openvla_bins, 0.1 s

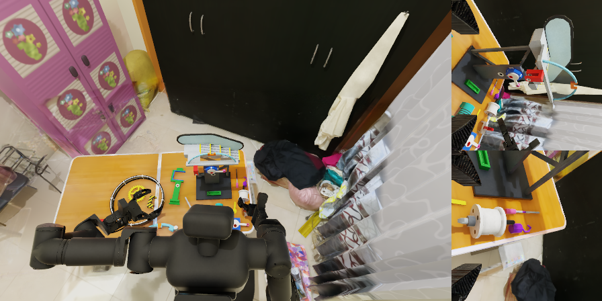R 138 293 1492, -17 -28 94, 96 18 22, 105. L -338 239 1250, 73 -37 57, 64 66 -39, 105. Camera 1521, 2 -52 -85

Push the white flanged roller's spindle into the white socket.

127 129 128 127 127 128 255 128 128 128 128 128 128 254
